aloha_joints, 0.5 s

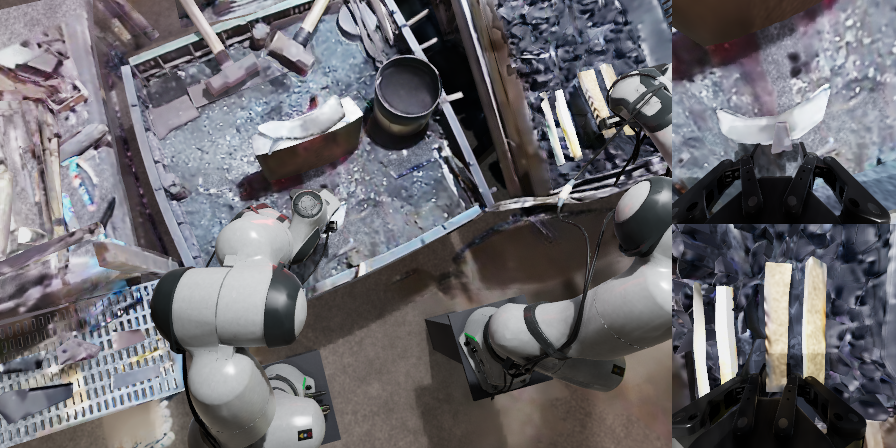R joints -37 23 -9 -112 11 141 -53, 464 -757 263, 14 -5 -99, -1 -100 5, 34. L joints -10 31 -10 -139 27 168 -33, 416 105 70, -1 1 -100, -23 -97 -1, 66. Camera 198 92 1304, 18 -5 -98, -25 -97 0
[-0.181, 0.544, -0.175, -2.427, 0.472, 2.924, -0.573, 0.73, -0.644, 0.409, -0.153, -1.952, 0.192, 2.467, -0.928, 0.38]

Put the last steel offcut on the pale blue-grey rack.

[-0.215, 0.596, -0.145, -2.401, 0.494, 2.952, -0.599, 0.73, -0.638, 0.404, -0.157, -1.957, 0.183, 2.472, -0.919, 0.58]
